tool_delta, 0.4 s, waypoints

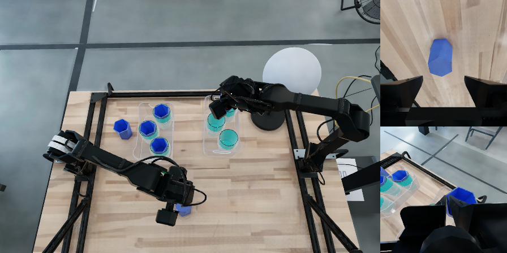R 121 784 501, -40 71 58, 80 -4 60, 4. L -44 880 138, 32 95 -7, 21 0 98, 76. Camera 1018, -1 90 43, 100 1 0

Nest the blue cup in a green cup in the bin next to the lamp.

R499513508495500505496 L502495512500501501499
